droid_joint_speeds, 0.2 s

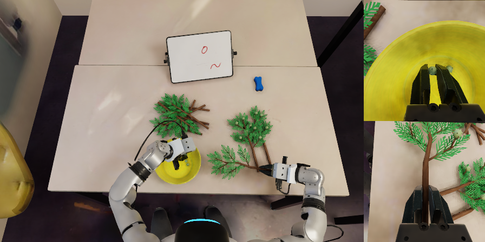R joints -31 -65 28 42 38 -33 81, 283 -229 71, 26 79 -56, 96 -14 25, 8. L joints -67 43 -57 14 -39 49 -45, 335 51 36, 16 -49 -86, -94 -34 2, 11. Camera 59 41 1008, 40 3 -92, 3 -100 -1

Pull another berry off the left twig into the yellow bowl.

[0.00, 0.00, 0.00, 0.00, 0.00, 0.00, 0.00, 1.00, 0.05, 0.01, -0.01, 0.02, 0.02, -0.06, 0.00, 0.89]
